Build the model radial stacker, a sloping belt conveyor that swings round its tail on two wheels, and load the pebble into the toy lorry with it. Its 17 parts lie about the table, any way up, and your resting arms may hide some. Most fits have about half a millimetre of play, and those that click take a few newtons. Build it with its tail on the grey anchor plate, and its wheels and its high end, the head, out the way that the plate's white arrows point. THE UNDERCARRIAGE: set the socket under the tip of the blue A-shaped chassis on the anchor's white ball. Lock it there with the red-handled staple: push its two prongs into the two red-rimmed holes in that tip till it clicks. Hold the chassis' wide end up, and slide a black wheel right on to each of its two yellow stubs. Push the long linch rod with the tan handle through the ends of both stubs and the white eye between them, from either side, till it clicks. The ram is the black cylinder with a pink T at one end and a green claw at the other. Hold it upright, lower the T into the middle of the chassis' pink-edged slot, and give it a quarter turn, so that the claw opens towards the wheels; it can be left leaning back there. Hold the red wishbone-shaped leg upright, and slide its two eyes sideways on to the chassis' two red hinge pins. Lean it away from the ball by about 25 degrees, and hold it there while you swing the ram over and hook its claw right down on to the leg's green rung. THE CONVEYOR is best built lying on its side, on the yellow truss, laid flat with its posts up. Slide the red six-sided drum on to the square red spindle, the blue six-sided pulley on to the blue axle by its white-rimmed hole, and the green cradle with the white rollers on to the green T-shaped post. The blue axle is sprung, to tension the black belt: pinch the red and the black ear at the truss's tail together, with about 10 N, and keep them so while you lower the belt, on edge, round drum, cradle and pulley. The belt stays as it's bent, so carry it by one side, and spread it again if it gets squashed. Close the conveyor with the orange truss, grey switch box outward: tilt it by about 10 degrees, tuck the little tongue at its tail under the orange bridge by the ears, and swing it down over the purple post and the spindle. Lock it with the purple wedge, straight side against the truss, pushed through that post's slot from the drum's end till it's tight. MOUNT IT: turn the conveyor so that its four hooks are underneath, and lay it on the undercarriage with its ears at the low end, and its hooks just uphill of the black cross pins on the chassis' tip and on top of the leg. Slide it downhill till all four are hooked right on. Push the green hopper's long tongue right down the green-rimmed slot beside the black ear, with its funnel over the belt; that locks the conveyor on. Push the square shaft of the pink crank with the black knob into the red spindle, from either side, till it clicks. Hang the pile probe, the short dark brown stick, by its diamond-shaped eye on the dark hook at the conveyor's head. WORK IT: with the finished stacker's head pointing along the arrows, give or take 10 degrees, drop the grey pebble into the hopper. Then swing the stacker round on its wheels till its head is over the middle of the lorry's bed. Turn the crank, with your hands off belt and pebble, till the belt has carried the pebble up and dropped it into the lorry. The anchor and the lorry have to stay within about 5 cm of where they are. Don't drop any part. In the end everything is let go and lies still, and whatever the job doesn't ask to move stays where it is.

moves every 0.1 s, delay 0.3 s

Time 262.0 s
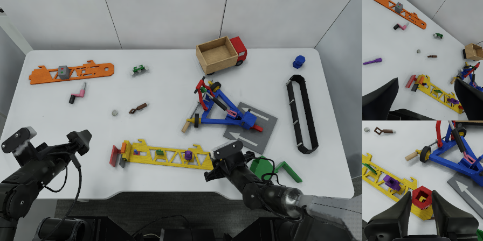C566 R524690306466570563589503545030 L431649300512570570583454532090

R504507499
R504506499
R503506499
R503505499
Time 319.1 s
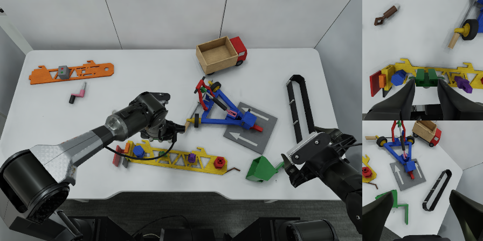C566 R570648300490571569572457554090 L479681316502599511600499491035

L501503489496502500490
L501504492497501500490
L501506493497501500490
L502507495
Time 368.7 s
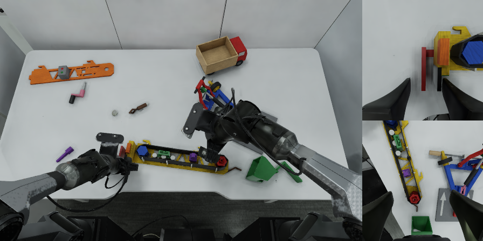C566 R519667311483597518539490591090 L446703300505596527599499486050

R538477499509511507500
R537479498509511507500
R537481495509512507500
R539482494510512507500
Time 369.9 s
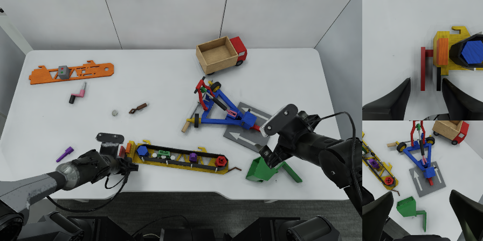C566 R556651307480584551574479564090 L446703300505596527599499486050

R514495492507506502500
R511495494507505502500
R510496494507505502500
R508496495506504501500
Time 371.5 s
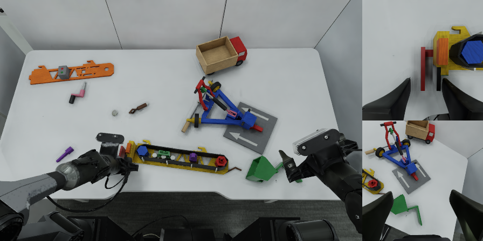C566 R569648299489571569587473541090 L446703300505596527599499486050

hold
hold
hold
L500486497
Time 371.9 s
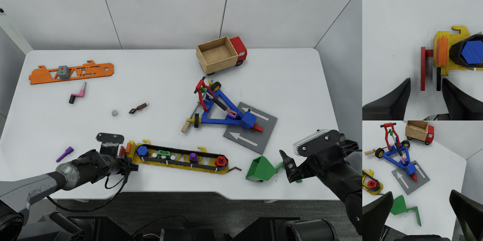C566 R569648299489571570587472541090 L446703300505596527599499486050

L499473493
L498462495502502498500
L497458500504503496500
L496463515505501496505
L496470529506499496505
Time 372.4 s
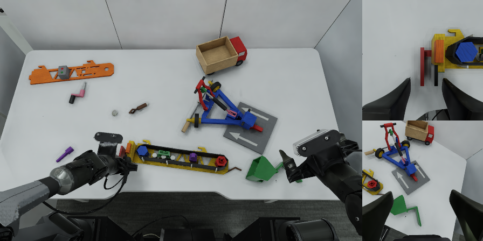C566 R569648299489571570587472541090 L446698300506596529599498486050

L495475538505497497500
L496482530504497498500
L493486530502496499500
L490489532501495500500
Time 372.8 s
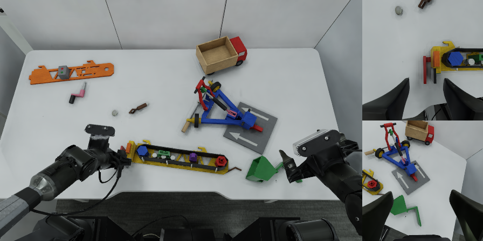C566 R569648299489571570587472541090 L445687304511593535599495484054

L488487539502494500500
L491491530501496500500
L488492530501496500500
L485493533501496500500
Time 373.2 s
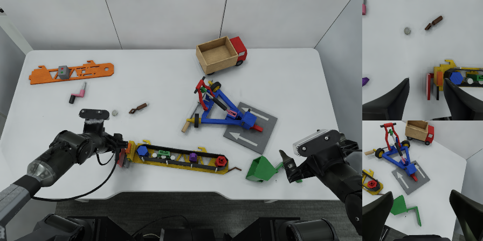C566 R569648299489571570587472541090 L443682315510591540599494489054

L482492539501495500500
L486494530501496500500
L484495529500496500500
L480496531500496500500
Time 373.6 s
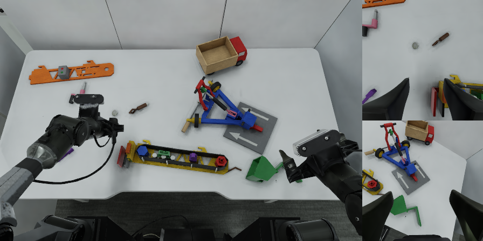C566 R569648299489571570587472541090 L439679325508590543600494493054

L476495537501495500500
L482497528501496500500
L481498528501496500500
L477499530501496500500
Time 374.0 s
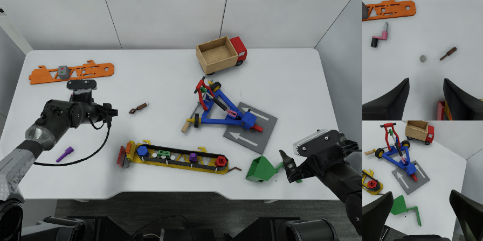C566 R569648299489571570587472541090 L433677336506589545600494498054

L472499535501495500500
L478500527501496500500
L477501525500497500500
L474503527500497500500
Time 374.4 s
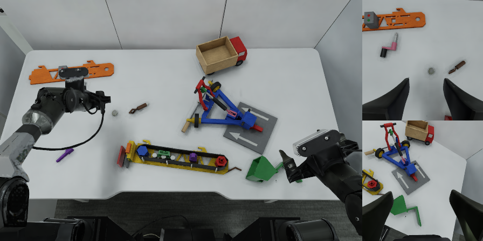C566 R569648299489571570587472541090 L427676345503588547600495502054

L469503532501496500500
L476502524501497500500
L475504523501497500500
L472505524501497500500
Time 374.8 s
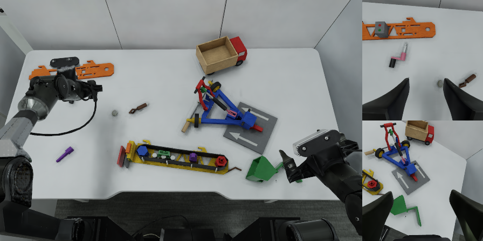C566 R569648299489571570587472541090 L419677354501588548600496506054

L466507529501496500500
L473505522
L473507521
L470509522500498500500
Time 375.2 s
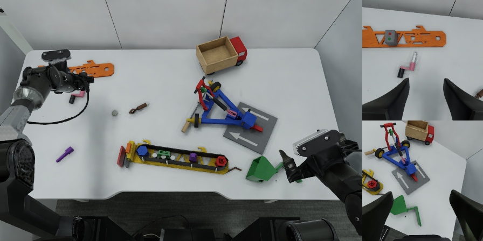C566 R569648299489571570587472541090 L412678360499587549600496509054

L465511525501497501500
L473509518
L474511518
L471513521
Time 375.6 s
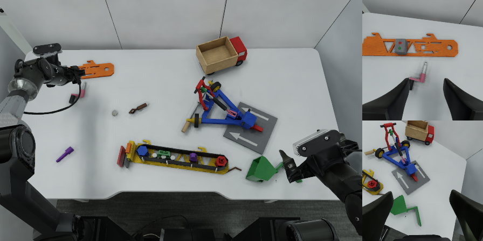C566 R569648299489571570587472541090 L402681369497586550599497512054

L468515524501499500500
L474514517
L481515515500500500500
L486514514
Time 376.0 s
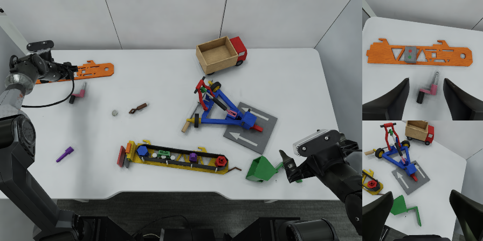C566 R569648299489571570587472541090 L393685375495586551599498514054

L487513514500501500500
L488512511
L490510509500501500500
L491508508
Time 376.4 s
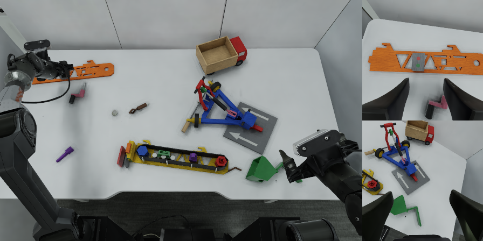C566 R569648299489571570587472541090 L388690380494586551599498514054

L492506507
L492506507
L493506506500501499500
L493506506
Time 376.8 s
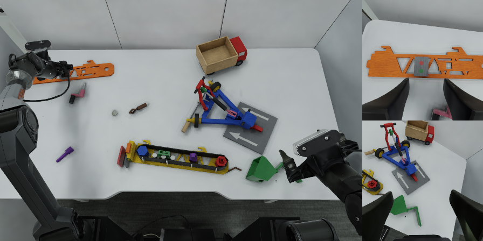C566 R569648299489571570587472541090 L385694383494586551599499513054

L494505504
L495502502
L496501501
L497500501
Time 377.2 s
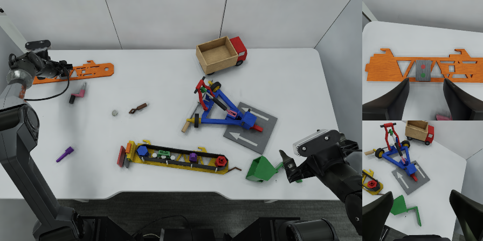C566 R569648299489571570587472541090 L384696385495586551599499512054

L497500501
L497500501
L497500500
hold
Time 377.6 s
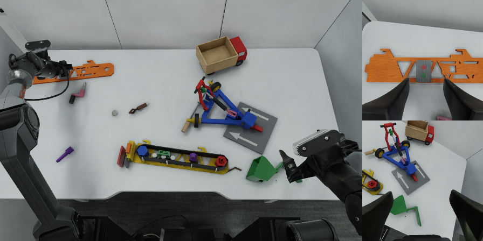C566 R569648299489571570587472541090 L384696385495586551599499512054

hold
hold
hold
hold
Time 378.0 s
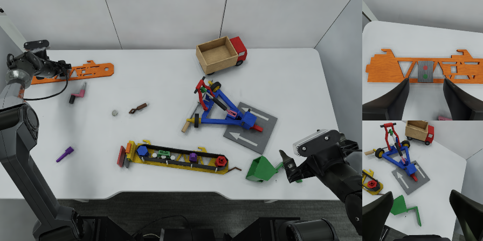C566 R569648299489571570587472541090 L383696385495586551599498512054

L500508505
L499515509
L499515508
L500515508
L500511509
L500509511
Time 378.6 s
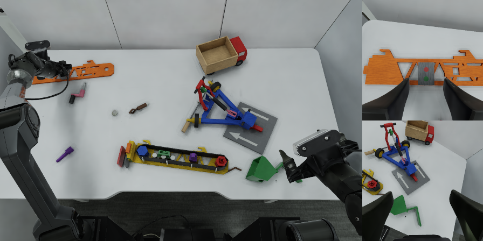C566 R569648299489571570587472541090 L383699386496586550599498512054

L501506510
L501505509
L501504509
L501505509
